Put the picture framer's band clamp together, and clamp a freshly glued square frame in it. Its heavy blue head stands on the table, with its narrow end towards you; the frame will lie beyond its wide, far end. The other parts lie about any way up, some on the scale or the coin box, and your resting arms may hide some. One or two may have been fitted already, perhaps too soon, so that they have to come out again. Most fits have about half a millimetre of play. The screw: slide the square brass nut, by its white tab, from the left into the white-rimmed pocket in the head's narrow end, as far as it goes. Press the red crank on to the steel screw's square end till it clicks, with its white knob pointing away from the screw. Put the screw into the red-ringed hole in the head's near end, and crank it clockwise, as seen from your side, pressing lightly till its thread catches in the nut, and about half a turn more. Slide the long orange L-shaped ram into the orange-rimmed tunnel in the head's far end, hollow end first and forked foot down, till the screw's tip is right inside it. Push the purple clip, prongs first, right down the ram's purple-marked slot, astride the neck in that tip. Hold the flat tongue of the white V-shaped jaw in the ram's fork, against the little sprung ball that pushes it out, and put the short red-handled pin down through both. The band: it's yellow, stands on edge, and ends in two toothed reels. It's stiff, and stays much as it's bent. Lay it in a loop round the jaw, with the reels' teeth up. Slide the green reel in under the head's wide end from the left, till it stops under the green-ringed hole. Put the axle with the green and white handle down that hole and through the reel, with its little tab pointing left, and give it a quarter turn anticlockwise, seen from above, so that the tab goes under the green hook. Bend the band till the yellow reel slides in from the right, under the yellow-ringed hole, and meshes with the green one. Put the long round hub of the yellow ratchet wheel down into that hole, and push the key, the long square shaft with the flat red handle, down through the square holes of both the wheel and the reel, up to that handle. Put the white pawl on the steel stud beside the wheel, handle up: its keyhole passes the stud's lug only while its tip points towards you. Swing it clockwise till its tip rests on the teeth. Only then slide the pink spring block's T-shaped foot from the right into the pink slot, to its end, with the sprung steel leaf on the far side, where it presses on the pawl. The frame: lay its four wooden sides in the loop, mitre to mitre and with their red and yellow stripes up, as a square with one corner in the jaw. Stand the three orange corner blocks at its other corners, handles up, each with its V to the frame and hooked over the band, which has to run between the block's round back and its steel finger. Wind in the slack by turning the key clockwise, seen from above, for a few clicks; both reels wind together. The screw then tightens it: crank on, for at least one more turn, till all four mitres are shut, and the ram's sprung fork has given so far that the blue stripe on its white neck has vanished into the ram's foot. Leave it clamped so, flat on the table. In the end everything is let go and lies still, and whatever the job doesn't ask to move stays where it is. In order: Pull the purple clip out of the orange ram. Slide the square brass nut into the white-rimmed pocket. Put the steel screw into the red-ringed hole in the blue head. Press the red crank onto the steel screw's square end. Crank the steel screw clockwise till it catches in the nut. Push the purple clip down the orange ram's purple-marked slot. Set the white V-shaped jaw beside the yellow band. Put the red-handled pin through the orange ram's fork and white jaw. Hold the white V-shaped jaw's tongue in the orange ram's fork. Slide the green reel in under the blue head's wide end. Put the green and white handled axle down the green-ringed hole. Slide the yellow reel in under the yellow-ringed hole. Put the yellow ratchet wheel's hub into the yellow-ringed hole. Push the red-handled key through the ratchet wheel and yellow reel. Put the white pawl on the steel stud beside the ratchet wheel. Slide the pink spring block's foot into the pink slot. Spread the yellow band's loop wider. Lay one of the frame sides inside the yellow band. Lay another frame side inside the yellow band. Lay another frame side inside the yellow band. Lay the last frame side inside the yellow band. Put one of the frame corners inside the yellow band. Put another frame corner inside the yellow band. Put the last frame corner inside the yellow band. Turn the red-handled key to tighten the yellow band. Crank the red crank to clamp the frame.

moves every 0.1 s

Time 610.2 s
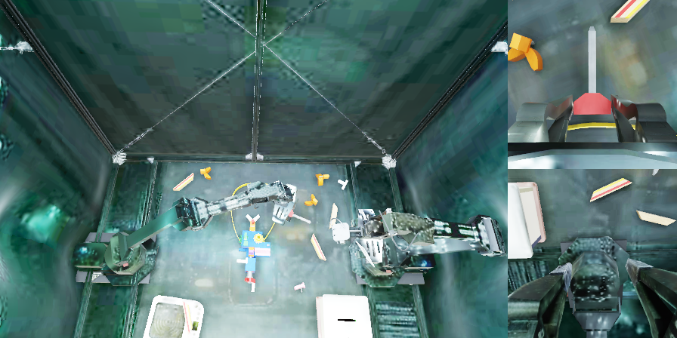C564 R585742306491600500501500600051 L543795346527596494461505408041

L502510500495496498490
L501509499496497499490
L500509497497498500490
L499510499497498500490
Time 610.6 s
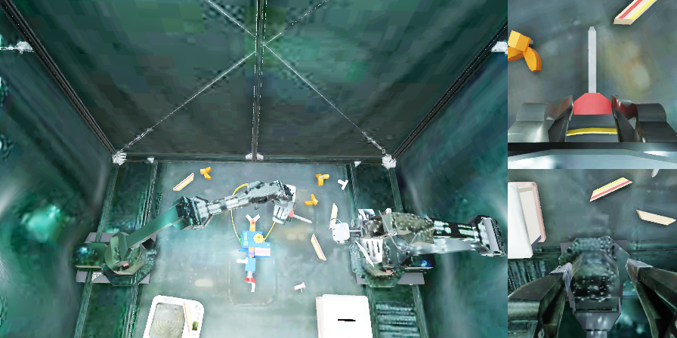C564 R585742306491600500501500600051 L544797346528596492463503407041

L499510499497498500490
L500510499498498500490
L499507499
L499504499
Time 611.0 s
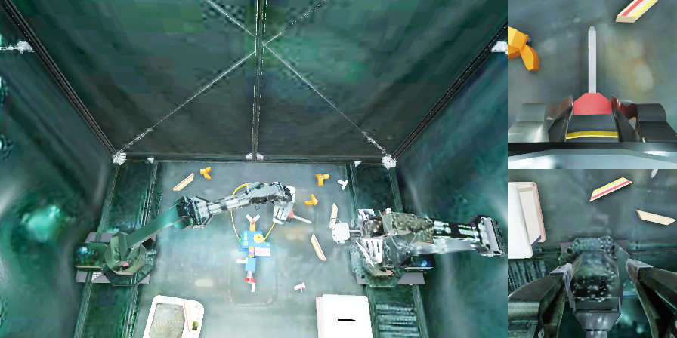C564 R585742306491600500501500600051 L544800346529595492464503407041

L499502499
hold
L499501499
L499500499
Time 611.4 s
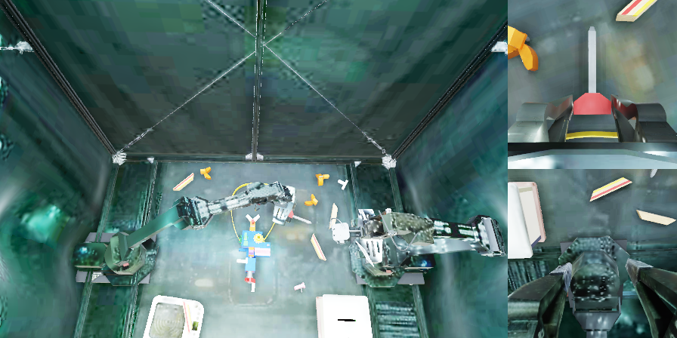C564 R585742306491600500501500600051 L544800346528596492464503407041

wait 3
L499504499
L499508499
L499509500
L500506499
